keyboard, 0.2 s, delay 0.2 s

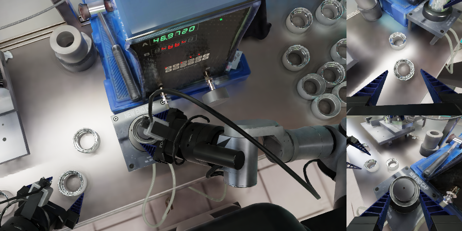R -67 817 127, -75 61 25, 31 -1 95, 68. L -282 864 -16, 30 73 62, 89 1 -45, 94. Camera 926, 0 98 20, 100 0 0

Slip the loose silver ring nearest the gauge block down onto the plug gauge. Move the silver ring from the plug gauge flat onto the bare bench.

R> z13 L> a1 r3 s1 z2
